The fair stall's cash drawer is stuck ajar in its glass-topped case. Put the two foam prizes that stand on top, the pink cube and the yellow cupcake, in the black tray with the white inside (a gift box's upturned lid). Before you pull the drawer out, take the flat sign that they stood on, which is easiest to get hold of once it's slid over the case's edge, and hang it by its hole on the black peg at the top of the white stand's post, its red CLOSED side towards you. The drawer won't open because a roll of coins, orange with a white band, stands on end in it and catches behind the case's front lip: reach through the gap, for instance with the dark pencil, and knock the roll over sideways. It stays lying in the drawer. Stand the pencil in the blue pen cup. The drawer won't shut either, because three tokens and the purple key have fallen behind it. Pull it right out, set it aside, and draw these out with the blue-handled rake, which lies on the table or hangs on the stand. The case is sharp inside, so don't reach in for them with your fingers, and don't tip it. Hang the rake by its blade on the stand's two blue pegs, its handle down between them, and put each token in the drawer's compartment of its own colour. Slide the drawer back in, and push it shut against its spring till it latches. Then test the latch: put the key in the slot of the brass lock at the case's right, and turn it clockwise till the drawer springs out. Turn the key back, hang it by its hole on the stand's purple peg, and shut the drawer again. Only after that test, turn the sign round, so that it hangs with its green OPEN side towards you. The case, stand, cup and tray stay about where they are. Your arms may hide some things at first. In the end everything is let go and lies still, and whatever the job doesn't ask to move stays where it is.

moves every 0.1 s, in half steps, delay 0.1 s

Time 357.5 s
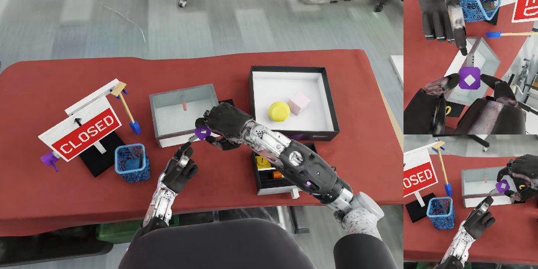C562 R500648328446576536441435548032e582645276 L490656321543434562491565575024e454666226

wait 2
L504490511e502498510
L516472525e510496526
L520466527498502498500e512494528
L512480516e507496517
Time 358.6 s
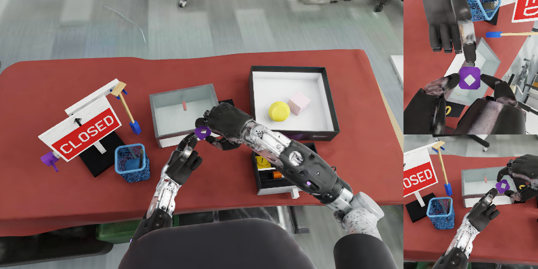C562 R500648328446576536441435548032e582645276 L493651325542434562492566575024e456665230

L500500500500500500474
hold
hold
hold
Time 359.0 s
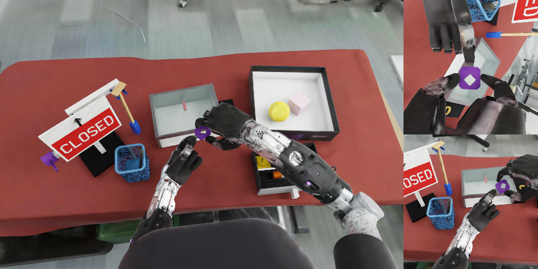C562 R500648327446576536441435548032e582645276 L493651325542434562492566575002e456665230

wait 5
R500500500500502500526
R500500500500502500526
R500500500500500500513
R500500498500498500505
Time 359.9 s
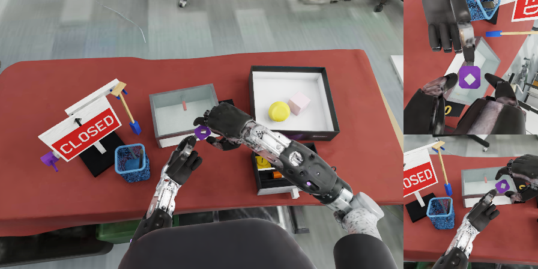C562 R500648328446576537441435548045e582645276 L493651325542434562492566575003e456665230

hold
hold
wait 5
R509486495e508496499
R525464484e523488495
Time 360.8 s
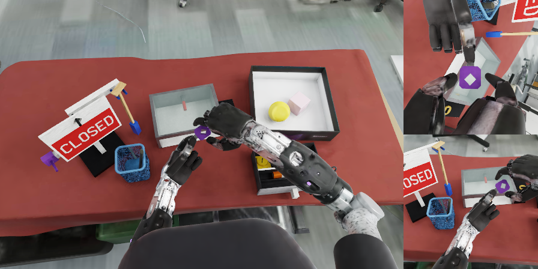C562 R500647327446576536441435548045e583645276 L493651325542434562492566575003e456665230

R529460480e525486494
R516478490e513494496
R502496498
hold
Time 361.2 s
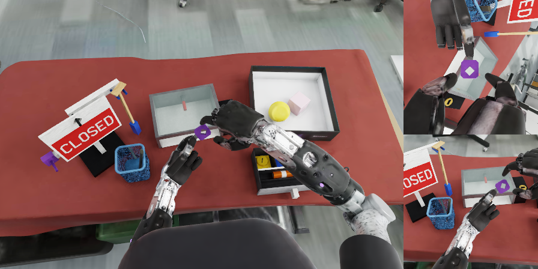C562 R504641325446576537441435548045e586643275 L493651325542434562492566575003e455665230

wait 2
L488506488497498506500e480504487
L470516459494496513500e443506461
L465522450492498513500e436506454
L480516471493500507500e466502472
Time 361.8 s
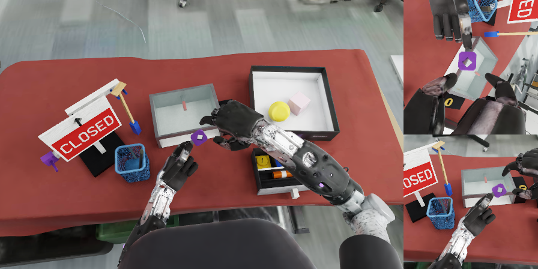C562 R504641325446576536441435548045e586643275 L490653321545438564488567573003e450666227

L495504493
hold
hold
hold
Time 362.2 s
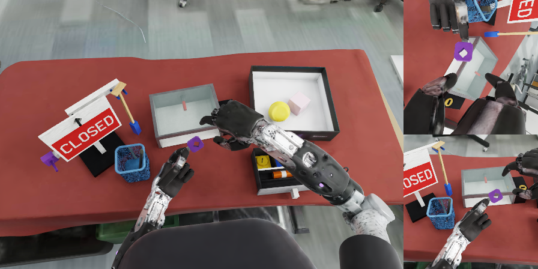C562 R504641325446576536441435548045e586643275 L488654318546440566486568572003e445666223

L491490491505498497500e489500494
L473468464513496492500e457496477
L454448428520496487500e422490456
L450442401517498482500e402478442
L458448390510502477500e400466438
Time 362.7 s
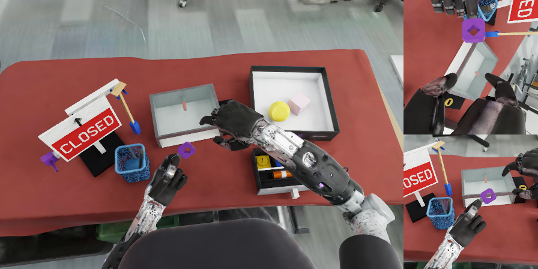C562 R504641325446576536441435548046e586643275 L482646308539430560490561578003e436664218

L469460402501504478500e415462446
L479478436498504486500e445472465
L492492474e478486484
L497498493
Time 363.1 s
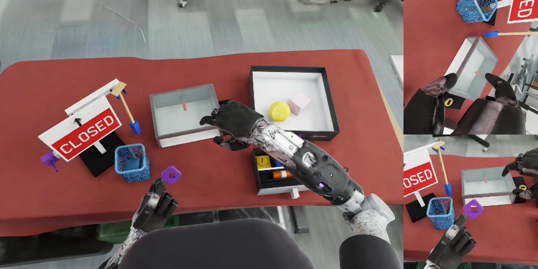C562 R504641325446576536441435548046e586643275 L476638292530424558500561580002e421658209

hold
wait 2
R500500500500500500496
hold
hold
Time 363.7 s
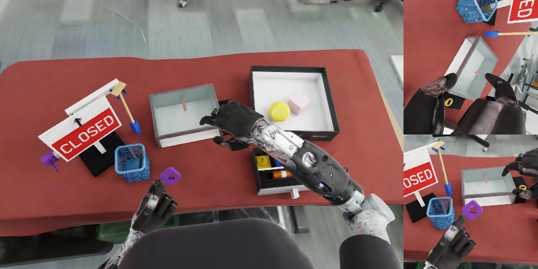C562 R504641325446576536441435548046e586643275 L476638291530424558500561580002e421658208

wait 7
R509504497498502500500e507498495
R528518492495506505500e527496480
R551534484490508511500e553492458
R575548475486512512500e572482438
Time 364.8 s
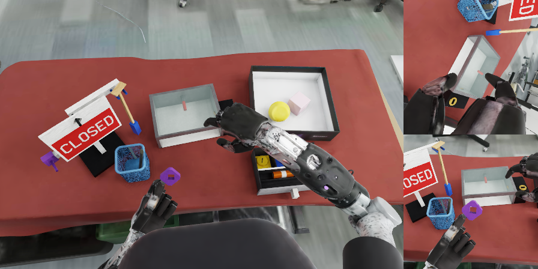C562 R508644324445575536444435551046e591642271 L476638291530424558500561580002e421658208

R589554463482518511500e583466424
R597556450480522511500e584448416
R598552442480524511500e578432415
R593548435479524507500e567418421
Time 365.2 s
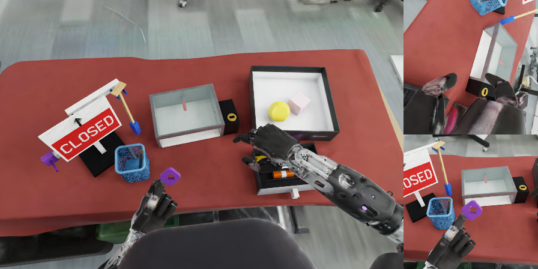C562 R527654316442574535459437566046e606634256 L476638291530424558500561580002e421658208

R585540434479524503500e550410435
R572532438482522499500e536410449
R557524446484520498500e521420467
R541516458488514498500e513436480
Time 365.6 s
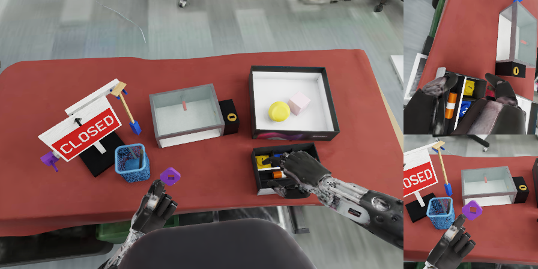C562 R543662303446577534474446580046e617617243 L476638291530424558500561580002e421658208

R522508473492508499500e505462491
R508502489e503486496
hold
hold
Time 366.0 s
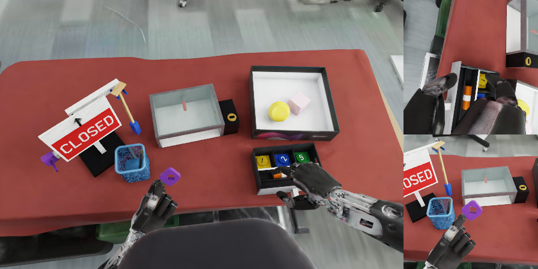C562 R548664299449579533478451584046e618609241 L476638291530424558500561580002e421658208

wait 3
R532526501494514497500e501494494
R596576493481540489500e502480484
R616588485478546484500e502478484
R563546487487522490500e501488492
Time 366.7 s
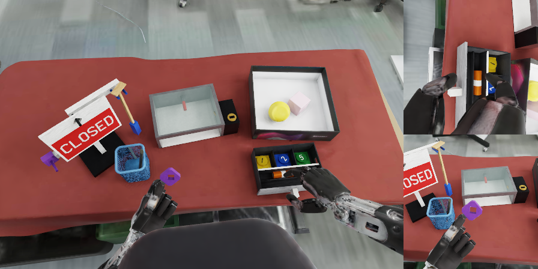C562 R559672298458584536492457590046e618608239 L476638291530424558500561580002e421658208

R515512494496504497500
hold
hold
hold
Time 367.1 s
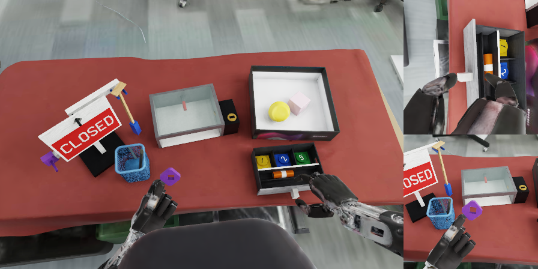C562 R564676297463586535496461592046e618607238 L476638291530424558500561580002e421658208

hold
R502512502e500512498
R502536502e498536498
R500542500e496542497
R498522498e498522498
R498504498
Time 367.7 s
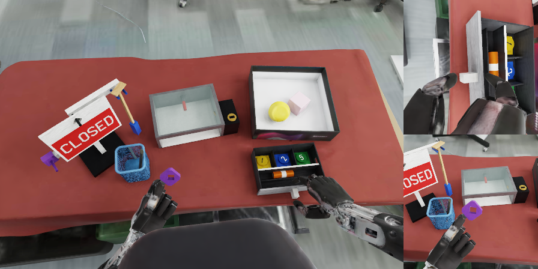C562 R564682297463586535496461592046e618612238 L476638291530424558500561580002e421658208

hold
hold
hold
R500500500500500500460
R500500500500500500460
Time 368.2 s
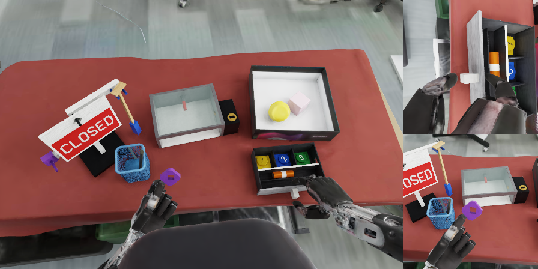C562 R564682297463586535496461592038e618612238 L476638291530424558500561580002e421658208

R500502500500500500474
R500500500500500500474
R500500500500500500474
hold
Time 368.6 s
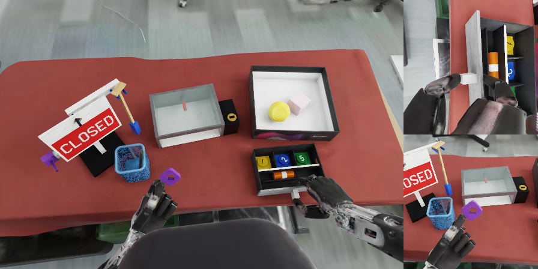C562 R564682297463586535496461592031e618613238 L476638291530424558500561580002e421658208

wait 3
R492498501500498500490e500504500
R467492501500492502490e498518500
R437482502499484504490e494536499
R414466505503480505490e490550502
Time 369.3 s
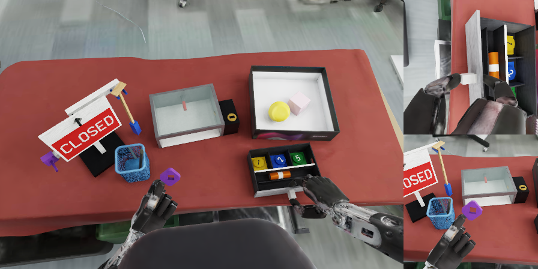C562 R560682297461586532492462592031e618615238 L476638291530424558500561580002e421658208

R405448512509478505490e485560504
R403438511511478506490e481566507
R409430510514482504490e476568512
R420424510516486502490e472564514
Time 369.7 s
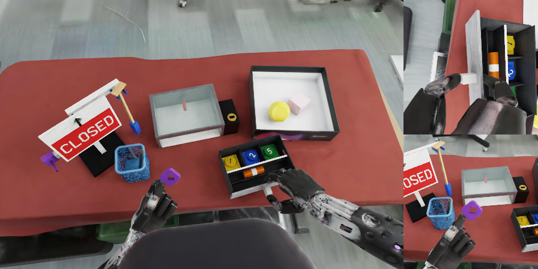C562 R541672298455584529478458588031e614628239 L476638291530424558500561580002e421658208

R434424508516490502490e469558516
R448430506514494502490e471550516
R465444505512496502490e476538512
R479464505508498503490e485522508
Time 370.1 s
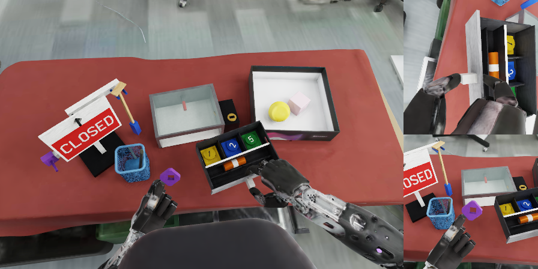C562 R529659299453582533472451582031e609639242 L476638291530424558500561580002e421658208

R491484503e495508503
R500492502
R500494502
R500494502
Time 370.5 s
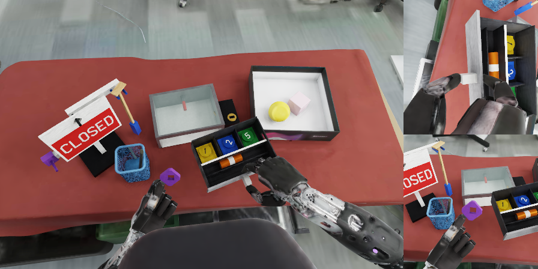C562 R527656299452581534472449581031e607641242 L476638291530424558500561580002e421658208

R500494502
R500496502
R500496502
hold
R497506506500504500490e493508503
R485528516496510499490e478528509
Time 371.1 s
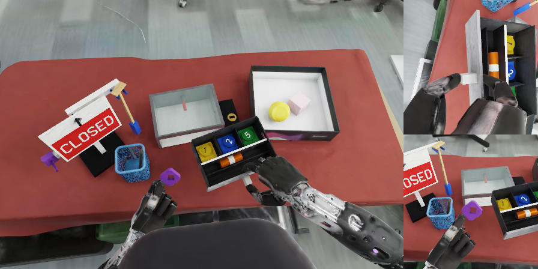C562 R527656299452580536473448581031e606642243 L476638291530424558500561580002e421658208

R466558521490516500490e455552517
R444574522486518500490e436568524
R423580514484514498490e419570530
R406574506486510498490e410564533
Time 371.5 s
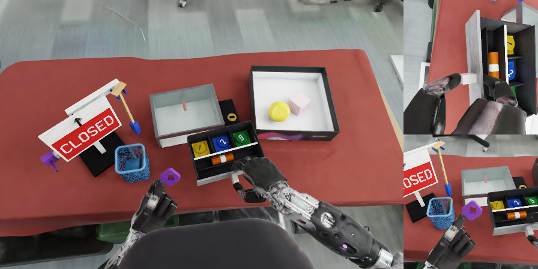C562 R518668304457583535483454587031e597652246 L476638291530424558500561580002e421658208

R402562495488506496490e412550531
R413542489492504497490e425536525
R443524489e451520515
R477510494e481506507
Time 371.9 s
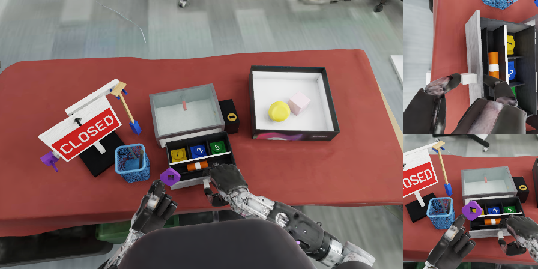C562 R501678303460586532487460591031e581662252 L476638291530424558500561580002e421658208

R494504499
hold
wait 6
R498502514498500498490e494498511
R494502540e483496530
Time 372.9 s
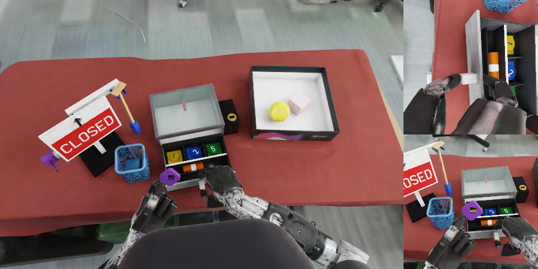C562 R498679303461586531486461591031e579662253 L476638291530424558500561580002e421658208

R493500545500502498490e481496531
R496500526e489498517
R499498522e492498513
R500496514
